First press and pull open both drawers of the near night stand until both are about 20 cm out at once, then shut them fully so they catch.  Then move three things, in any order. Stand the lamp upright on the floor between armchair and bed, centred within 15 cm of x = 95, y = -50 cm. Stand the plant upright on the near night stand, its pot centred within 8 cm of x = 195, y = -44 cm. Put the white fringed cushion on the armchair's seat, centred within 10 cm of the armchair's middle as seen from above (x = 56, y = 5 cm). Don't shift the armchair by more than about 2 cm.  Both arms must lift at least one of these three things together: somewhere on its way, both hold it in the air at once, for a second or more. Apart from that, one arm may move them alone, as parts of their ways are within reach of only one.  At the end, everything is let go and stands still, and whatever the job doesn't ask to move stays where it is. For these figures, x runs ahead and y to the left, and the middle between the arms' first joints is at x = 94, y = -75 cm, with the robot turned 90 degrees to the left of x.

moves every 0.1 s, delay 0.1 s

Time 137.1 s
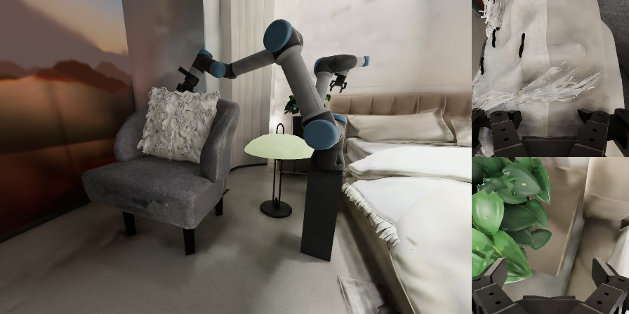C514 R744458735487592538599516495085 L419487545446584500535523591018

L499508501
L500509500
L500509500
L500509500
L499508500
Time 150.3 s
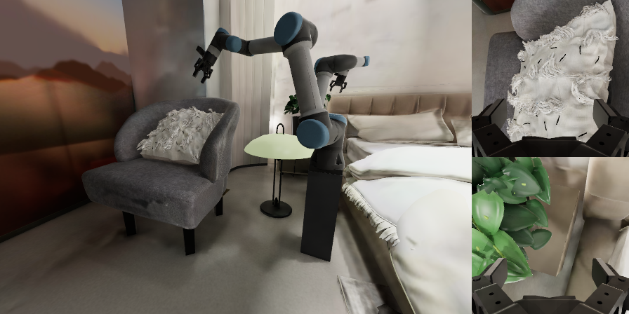C514 R744458735488592538599516495085 L444457557448585495534526590085

hold
hold
hold
hold
hold
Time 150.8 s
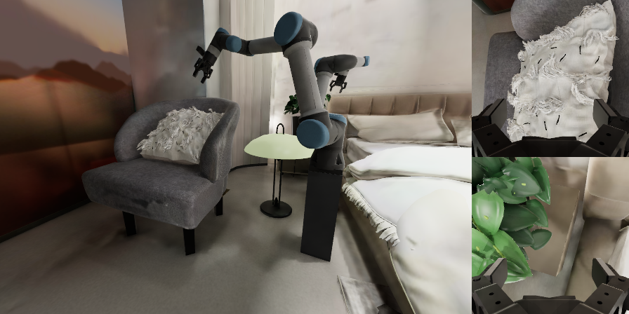C514 R744458735488592538599516495085 L444457557448585495534526590085

done
